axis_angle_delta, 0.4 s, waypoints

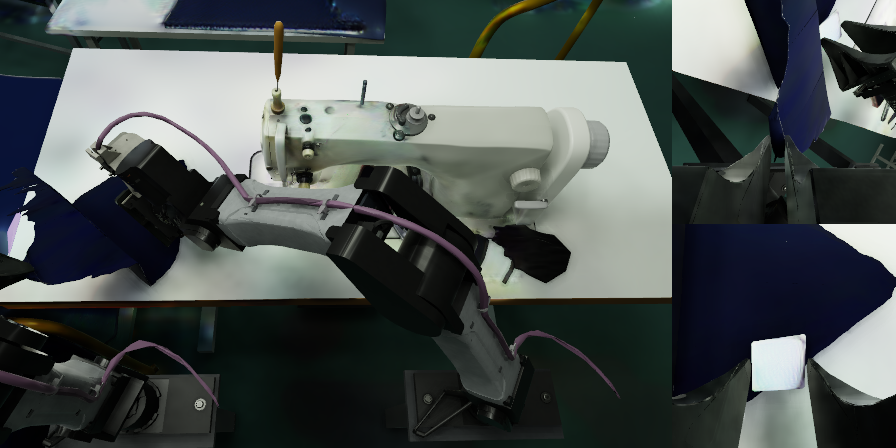R 286 243 55, 45 61 -65, 81 -58 1, 43. L 157 380 157, 57 -35 -75, 40 -68 62, 10. Camera -41 9 712, 43 -6 -90, -2 -100 5

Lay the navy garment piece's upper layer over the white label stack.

right position: 1.2 3.0 -2.8; rotation: 0.62 -0.12 0.78 1.2; gripper: 0.0
left position: 0.1 -0.1 0.0; rotation: 0.01 0.90 -0.43 0.1; gripper: 0.0
